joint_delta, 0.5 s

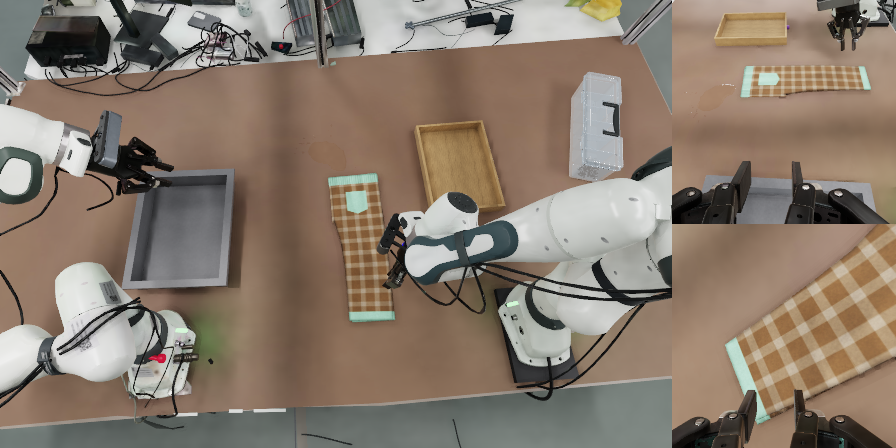R joints 55 -8 22 -161 70 161 -47, 95 -126 107, -20 36 -91, 81 -46 -36, 36. L joints 115 85 -119 -155 28 113 52, 328 405 354, 0 -71 -71, -100 0 0, 37. Camera -183 30 1201, 38 -2 -92, -8 -100 -1

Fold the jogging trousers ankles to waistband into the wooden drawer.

R475505591527115474762500 L500500500500500500500499
